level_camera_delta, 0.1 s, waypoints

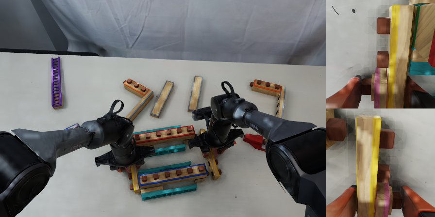R 153 736 333, 0 100 -10, 97 2 25, 42. L -103 736 283, 2 100 -2, 98 -1 20, 42. Camera 758, 0 83 55, 100 0 0

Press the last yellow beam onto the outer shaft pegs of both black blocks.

R519500504500504497458 L500500500501500500458
